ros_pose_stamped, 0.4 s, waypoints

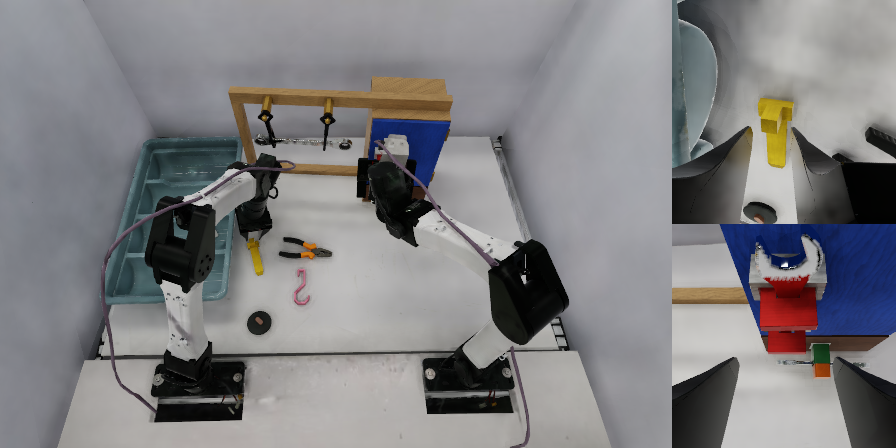R 425 -125 201, 93 -5 -36, -5 -100 -1, 77. L 360 214 49, 17 27 -95, 29 -93 -22, 33. Camera -167 10 942, 53 -2 -85, -2 -100 1
right_pose: {position: {x: 0.4252, y: -0.1252, z: 0.2005}, orientation: {x: 0.823, y: -0.024, z: 0.567, w: 0.013}}
right_gripper: {position: 0.0771}
left_pose: {position: {x: 0.3598, y: 0.2145, z: 0.0488}, orientation: {x: -0.978, y: -0.135, z: -0.102, w: 0.126}}
left_gripper: {position: 0.0326}

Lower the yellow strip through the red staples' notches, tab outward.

right_pose: {position: {x: 0.4252, y: -0.1252, z: 0.2005}, orientation: {x: 0.823, y: -0.023, z: 0.567, w: 0.014}}
right_gripper: {position: 0.0782}
left_pose: {position: {x: 0.3614, y: 0.2153, z: 0.0281}, orientation: {x: -0.978, y: -0.133, z: -0.102, w: 0.126}}
left_gripper: {position: 0.0328}
